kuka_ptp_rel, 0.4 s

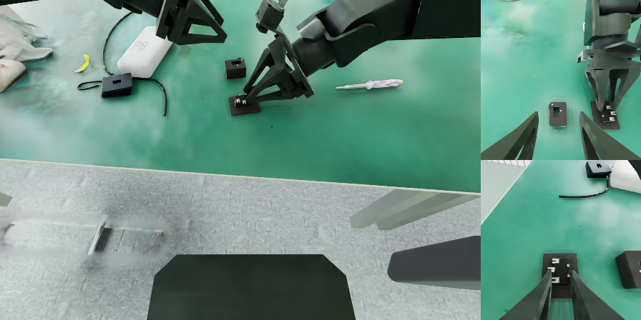R joints -92 33 110 -93 -77 37 13, 509 7 25, -13 79 -59, 99 16 0, 21. L joints 95 -43 -102 90 88 -34 -23, 587 64 96, 13 -82 -55, -99 -16 1, 44. Torso joints 200. Base. Camera 218 25 292, 50 1 -86, 0 -100 -1

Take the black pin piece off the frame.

R: PTP_REL {A1 -1.21, A2 0.00, A3 0.00, A4 -0.17, A5 -1.28, A6 0.26, A7 0.76}
R: GRIP(14.5)
L: GRIP(44.7)
